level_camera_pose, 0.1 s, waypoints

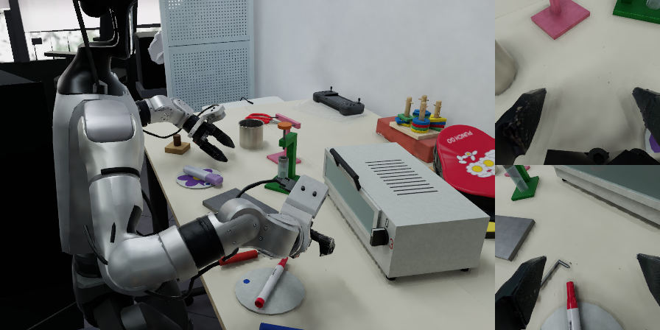R 99 433 656, 36 49 79, 85 18 -50, 83. L -53 478 1115, 79 58 -18, -22 1 -98, 83. Camera 510, 0 42 91, 100 0 0
R525608414536549579585518450083 L487619529579558482478501402083

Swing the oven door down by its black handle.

R526607415538549578586513450043
